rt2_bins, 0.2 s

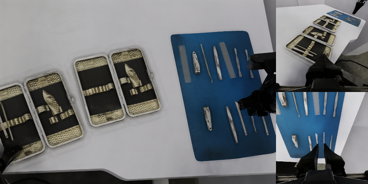R 252 -478 46, 1 0 -100, 14 -99 0, 15. L 171 29 18, 49 -63 -60, -73 -68 11, 0. Camera 2 -13 851, 32 -23 -92, -6 -97 22

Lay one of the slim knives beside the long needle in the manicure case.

0 128 125 125 128 128 128 214 128 128 128 128 128 128 255
